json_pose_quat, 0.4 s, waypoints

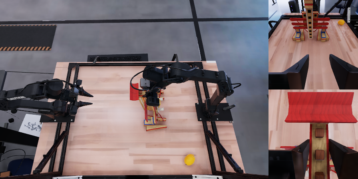R 22 -39 278, 0 50 -87, 100 0 0, 31. L -3 241 253, -2 -88 -48, -100 1 1, 37. Camera -301 15 1024, 42 0 -91, -1 -100 0
{"right": {"position": [0.022, -0.039, 0.278], "rotation": [0.182, -0.685, -0.682, -0.181], "gripper": 0.031}, "left": {"position": [-0.003, 0.241, 0.253], "rotation": [0.366, 0.608, -0.610, 0.353], "gripper": 0.037}}

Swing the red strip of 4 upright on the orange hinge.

{"right": {"position": [0.022, -0.055, 0.282], "rotation": [0.180, -0.683, -0.686, -0.176], "gripper": 0.000}, "left": {"position": [-0.003, 0.238, 0.249], "rotation": [0.359, 0.611, -0.615, 0.345]}}
